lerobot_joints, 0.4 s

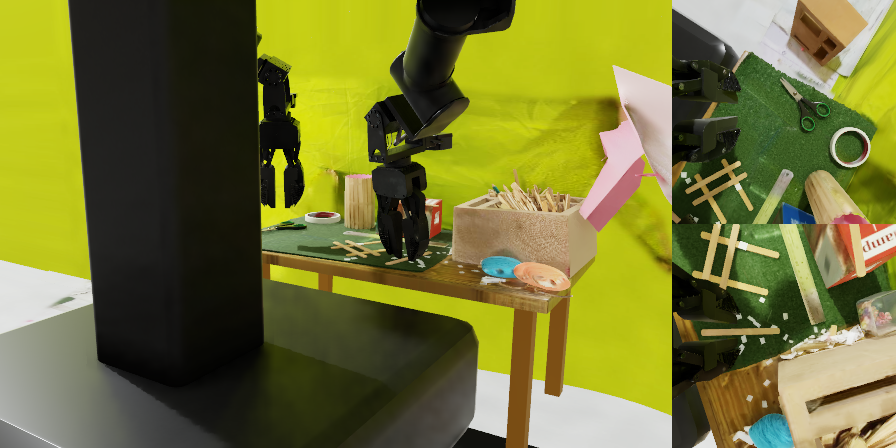R joints -4 -10 38 -69 -69 28 -51, 253 -88 14, 15 -4 -99, -28 -96 -1, 22. L joints -21 43 -80 -97 113 -11 60, 237 177 84, 12 8 -99, 50 -86 -1, 19. Camera -768 -576 310, 83 52 -21, 53 -85 0
{"right_j1.pos": -3.8, "right_j2.pos": -9.7, "right_j3.pos": 38.3, "right_j4.pos": -69.3, "right_j5.pos": -69.3, "right_j6.pos": 27.7, "right_j7.pos": -50.9, "right_grip.pos": 27, "left_j1.pos": -20.5, "left_j2.pos": 43.1, "left_j3.pos": -79.6, "left_j4.pos": -96.7, "left_j5.pos": 112.9, "left_j6.pos": -11.4, "left_j7.pos": 59.9, "left_grip.pos": 23}

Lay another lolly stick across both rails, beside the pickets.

{"right_j1.pos": -4.1, "right_j2.pos": -10.3, "right_j3.pos": 39.2, "right_j4.pos": -69.4, "right_j5.pos": -70.3, "right_j6.pos": 27.2, "right_j7.pos": -51.1, "right_grip.pos": 26, "left_j1.pos": -20.5, "left_j2.pos": 43.1, "left_j3.pos": -79.6, "left_j4.pos": -96.7, "left_j5.pos": 112.9, "left_j6.pos": -11.4, "left_j7.pos": 59.9, "left_grip.pos": 23}
